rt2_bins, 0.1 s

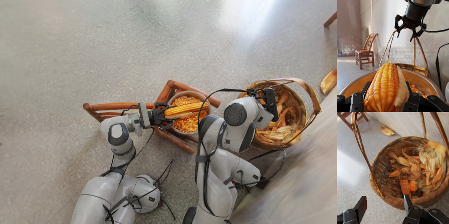R 243 -371 550, 22 -61 -76, -95 4 -31, 64. L 303 -27 466, 1 -100 -4, -100 -1 1, 56. Camera 49 72 1412, 27 -6 -96, -22 -98 0

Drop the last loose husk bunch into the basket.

0 144 127 135 139 128 133 1 128 128 128 128 128 128 211
